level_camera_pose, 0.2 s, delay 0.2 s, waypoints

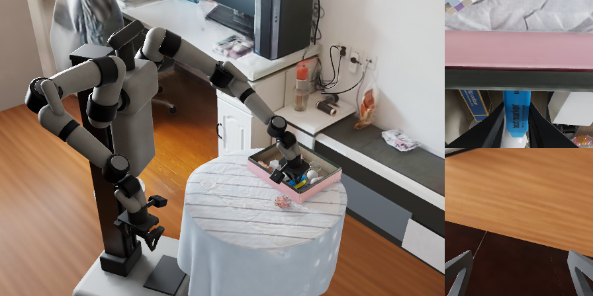R -238 1070 1084, -1 100 0, 84 1 -54, 89. L 278 1206 1547, 16 98 15, -65 -1 76, 21. Camera 1249, 0 56 83, 100 0 0
R441767521499600500584501446089 L570801637516598515435499576021

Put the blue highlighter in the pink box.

R440767521498600500584502446089 L569803636516598514436499577034
